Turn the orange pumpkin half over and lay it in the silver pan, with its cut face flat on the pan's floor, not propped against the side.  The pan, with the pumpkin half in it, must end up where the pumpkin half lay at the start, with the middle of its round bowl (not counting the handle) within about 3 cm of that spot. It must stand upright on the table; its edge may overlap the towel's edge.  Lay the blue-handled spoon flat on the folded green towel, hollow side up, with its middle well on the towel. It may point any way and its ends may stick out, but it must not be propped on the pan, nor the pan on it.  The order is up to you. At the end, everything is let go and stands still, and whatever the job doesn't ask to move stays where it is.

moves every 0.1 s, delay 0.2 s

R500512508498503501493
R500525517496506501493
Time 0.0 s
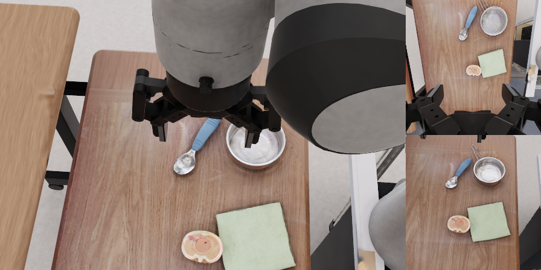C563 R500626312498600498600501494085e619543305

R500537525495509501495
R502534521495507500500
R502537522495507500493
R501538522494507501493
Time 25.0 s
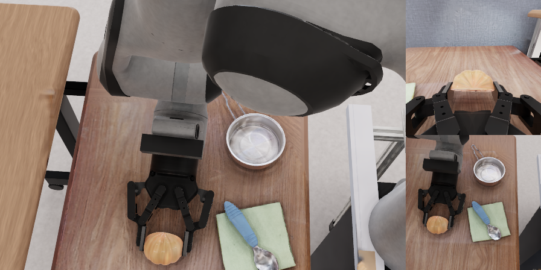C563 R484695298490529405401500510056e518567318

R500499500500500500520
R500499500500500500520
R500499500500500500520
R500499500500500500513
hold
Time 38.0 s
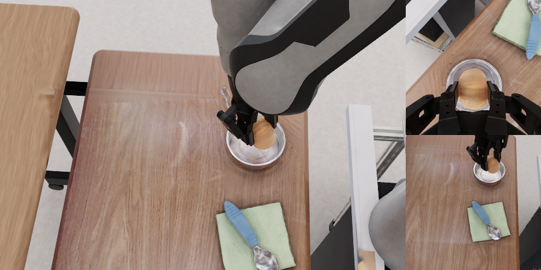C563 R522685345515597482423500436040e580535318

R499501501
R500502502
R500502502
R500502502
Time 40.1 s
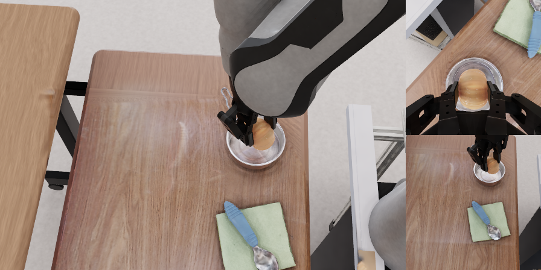C563 R522687345514597483423500436040e578535318

R498510498
R498509498
R497509499
R497510498
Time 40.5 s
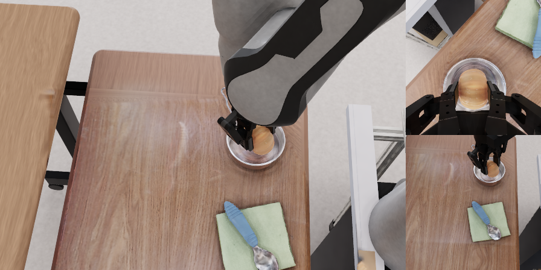C563 R522690345515597483423500436040e572536319

R498511498
R498509498
R499506499
R498503499
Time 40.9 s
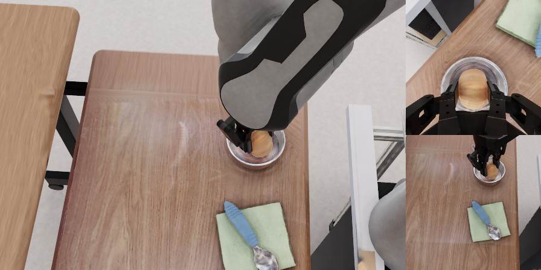C563 R522693345514597483423500436040e568537319

R497501498
R497500497
R497500497500501500514
R498500497500500500508
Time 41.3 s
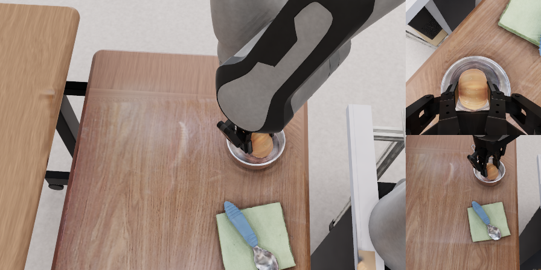C563 R522694345515597483423500436040e566537319

R499500498500501500508
hold
hold
hold
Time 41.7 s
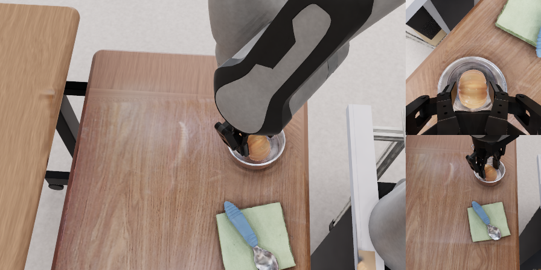C563 R522694344515597483424500436048e566537318

hold
hold
hold
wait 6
R500493500
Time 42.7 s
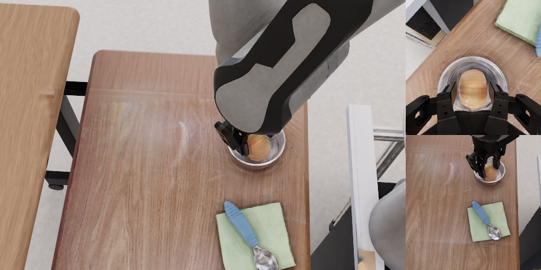C563 R522694345515597483423500436048e566537318

R500487500
R500480500
R501474499
R499465503498501500500
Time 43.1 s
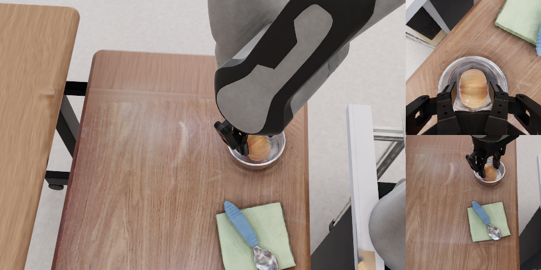C563 R521694345515597484423501437048e567537318

R498458508497502500500
R493464520495506499500
R490472528494509498500
R490482531494509497500
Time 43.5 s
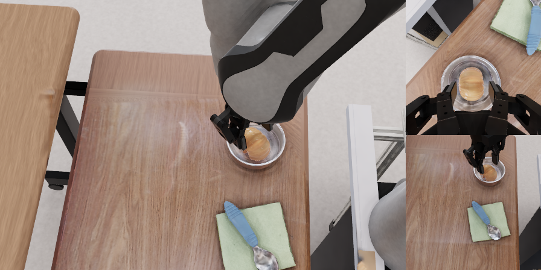C563 R520688345516597483422502437048e574536319

R494490524495507496500
R496500520495504496500
R498506517495502496500
R499508516495502496500
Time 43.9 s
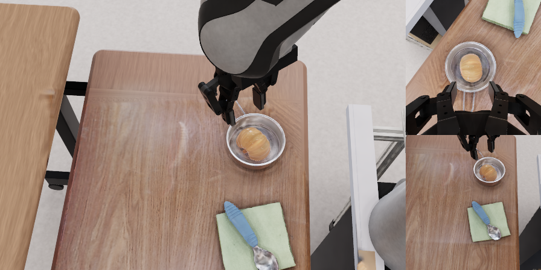C563 R516681352514596477416500446048e575536320

R499508515496501497500
R499507514496500497500
R499505512496500498500
R499504512496500498500
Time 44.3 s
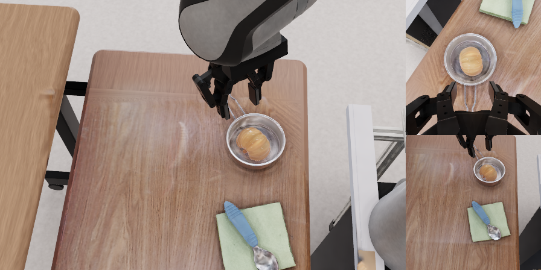C563 R514683356515596475413501450048e567537320

R500503511495500498500
R501502510495500498500
R502501508496499499500
R503500506497498499500
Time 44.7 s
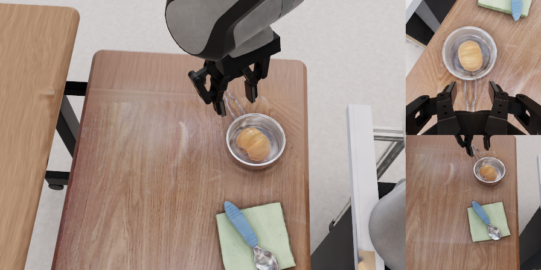C563 R513685358516595473412501452048e562538320

R504498504497498500500
R504497503497498500500
R503497503496498500500
R503497503496498500500
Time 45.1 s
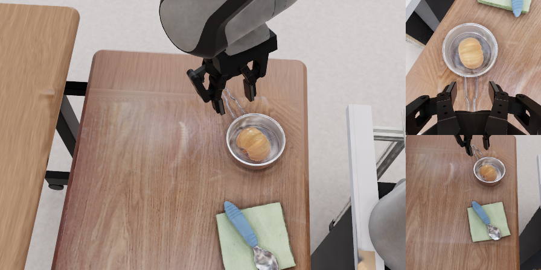C563 R512686359517595473412502453048e559539320

R503497503497498501500
R502498503
hold
hold
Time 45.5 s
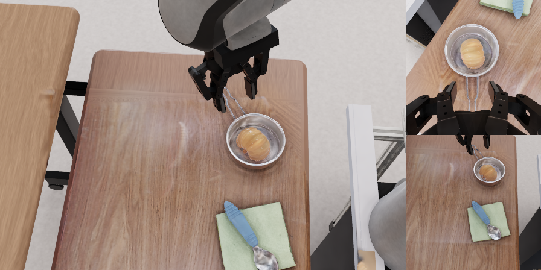C563 R513685360517594471413501451048e559539321

R499500498
R499500498
R499500498
hold
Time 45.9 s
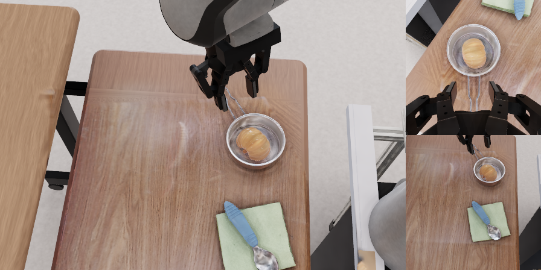C563 R513685360517594470413500451048e559539321

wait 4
R500507499
R500512499
R501516500
R501515502
R501515504
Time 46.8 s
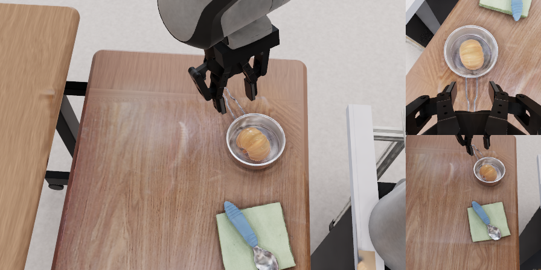C563 R513686359517594469413499451048e558539321

R501514505
R500513505
R500513506
R499513506
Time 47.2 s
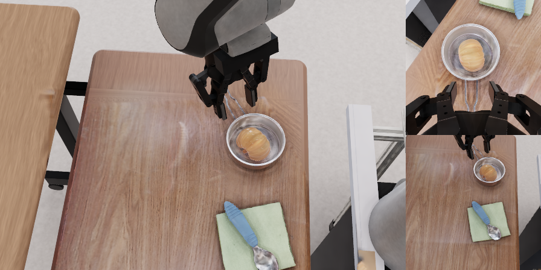C563 R513689358517593469413500452048e555541321

R499512506
R499509506
R499506506
R499504507
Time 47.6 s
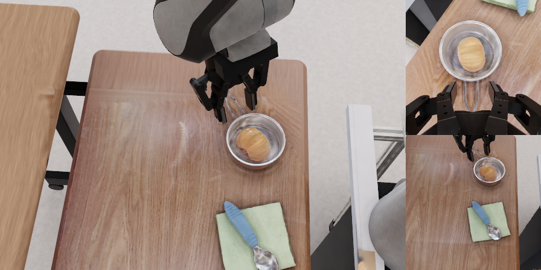C563 R513692358517593469413500452048e552542321

R499503507
R499503506
R499503505
R499502503501500500460
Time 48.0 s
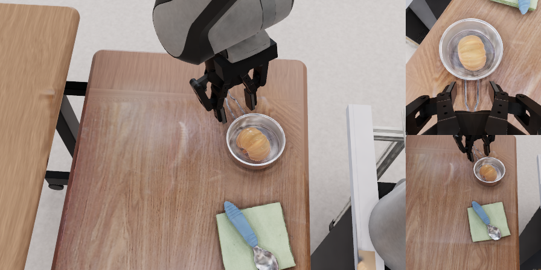C563 R513693359517594469413500451048e551542321

R500502501501500499460
R500501500500500499460
R500500500500500500466
R500499500500501500475
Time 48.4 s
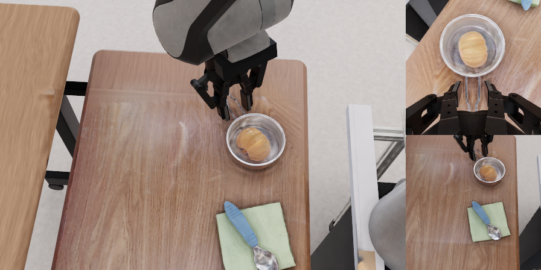C563 R513693360517594470413500451030e551542321

R500499500500501500479
R500499499500501500479
R500499499500501500479
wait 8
R500484498
